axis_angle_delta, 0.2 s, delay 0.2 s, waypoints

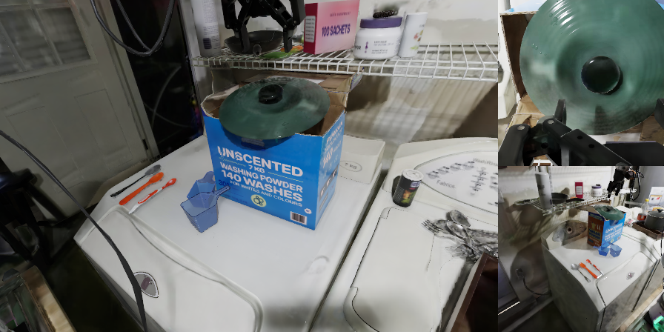R 612 -189 373, 24 2 -97, -11 99 -1, 83. Camera 189 -485 453, 63 55 -55, 62 -78 -8

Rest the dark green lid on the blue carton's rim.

position: -0.7 -0.3 1.0; rotation: 0.44 0.86 0.26 1.4
